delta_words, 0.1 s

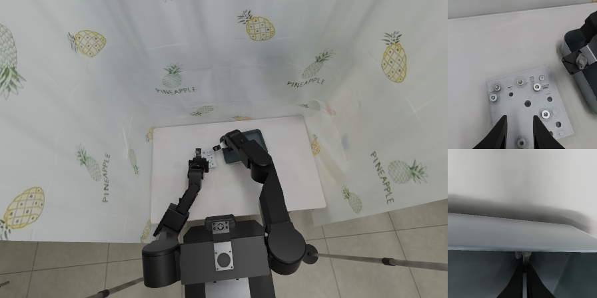R 11 1277 578, -7 97 24, -42 -25 87, 3. L -142 1150 439, 4 67 74, 100 1 -7, 22. Camera 1292, -1 92 40, 100 2 0

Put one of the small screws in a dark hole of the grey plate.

R right 1 down 2 near 12 tipnear 1 tipleft 1 close 3 L right 0 open 1
